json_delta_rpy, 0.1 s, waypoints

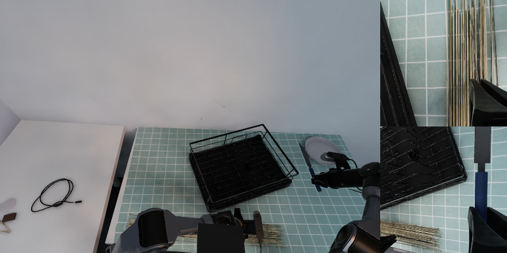R 302 -426 191, 32 23 -92, 3 -97 -23, 15. L 137 -155 44, 10 -45 -89, -99 0 -12, 3. Camera -50 53 925, 63 4 -77, 6 -100 0

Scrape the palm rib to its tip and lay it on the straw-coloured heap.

{"right": {"position": {"x": -0.3, "y": 0.2, "z": 0.4}, "rotation": {"roll": -0.2, "pitch": -0.1, "yaw": -0.1}, "grip": 0.00}, "left": {"position": {"x": 0.2, "y": 8.3, "z": -13.1}, "rotation": {"roll": 2.4, "pitch": 0.6, "yaw": 0.1}, "grip": 0.01}}
